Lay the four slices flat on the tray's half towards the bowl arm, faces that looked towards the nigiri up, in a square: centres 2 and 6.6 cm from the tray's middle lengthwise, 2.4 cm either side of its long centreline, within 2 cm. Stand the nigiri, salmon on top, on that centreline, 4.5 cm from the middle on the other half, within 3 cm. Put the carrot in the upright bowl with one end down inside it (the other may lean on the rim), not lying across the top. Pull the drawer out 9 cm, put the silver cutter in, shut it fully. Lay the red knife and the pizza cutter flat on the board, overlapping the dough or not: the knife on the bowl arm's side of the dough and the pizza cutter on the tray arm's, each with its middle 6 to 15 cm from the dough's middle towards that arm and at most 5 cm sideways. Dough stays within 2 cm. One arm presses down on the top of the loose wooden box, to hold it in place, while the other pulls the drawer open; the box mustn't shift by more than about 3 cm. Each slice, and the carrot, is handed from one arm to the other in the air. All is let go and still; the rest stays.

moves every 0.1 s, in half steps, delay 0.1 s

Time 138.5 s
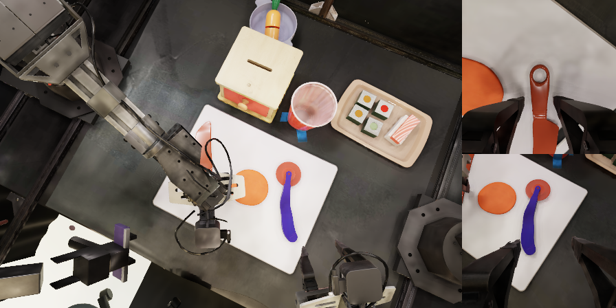C580 R540644232488569571599501515058 L487674262498599510600501509035

L494422501499500498522
L489392505496500495522
L475382517496500495512
L465386528496500495500
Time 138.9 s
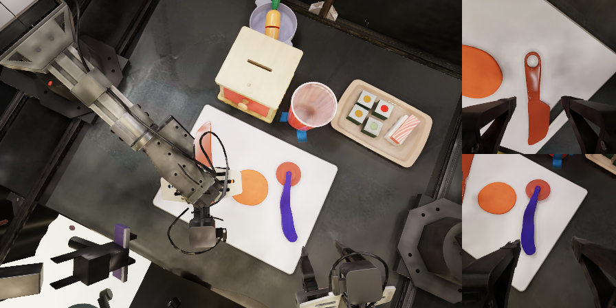C580 R540644232488569571599501515058 L484663264497599511600502509056

L456394537
L453398541
L460416533
L468434525
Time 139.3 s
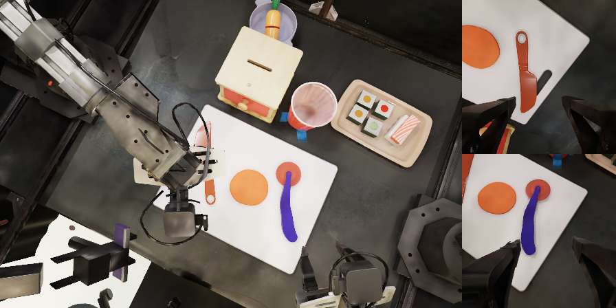C580 R540644232488569571599501515058 L477646270498599510600501509056

L481462516
L492482506
L498492501
L498494501
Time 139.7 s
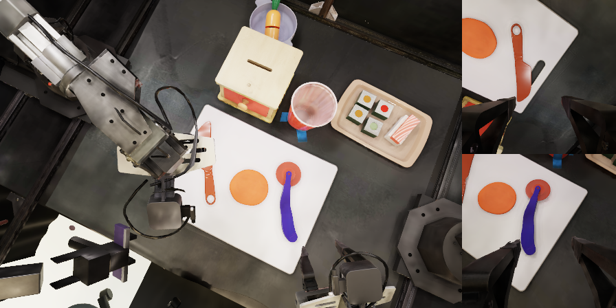C580 R540644232488569571599501515058 L474640273498599510600501509056

L500494500
L500494500
hold
hold
hold
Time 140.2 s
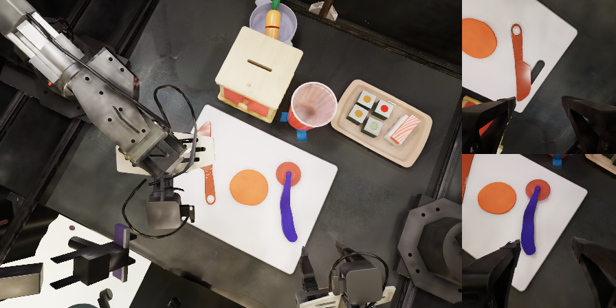C580 R540644232488569571599501515058 L473639273498599510600501509056

hold
hold
hold
hold
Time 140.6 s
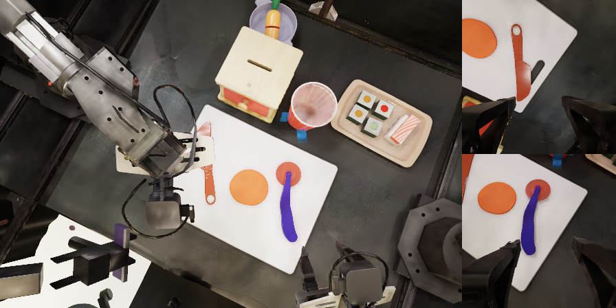C580 R540644232488569571599501515058 L473639273498600510600501509056

hold
hold
hold
hold
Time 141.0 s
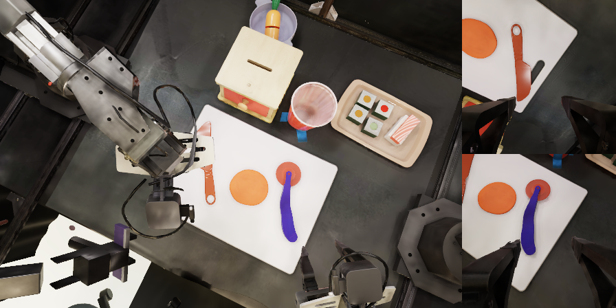C580 R540644232488569571599501515058 L473639273498600510600501509056

hold
hold
hold
hold
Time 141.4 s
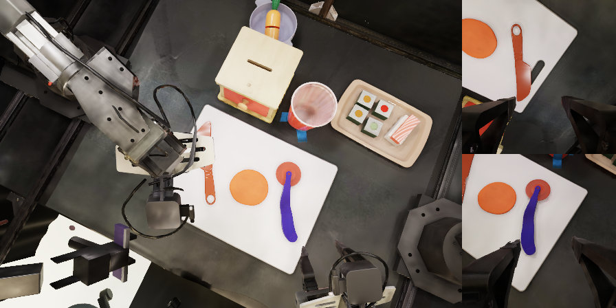C580 R540644232488569571599501515058 L473639273498600510600501509056

done
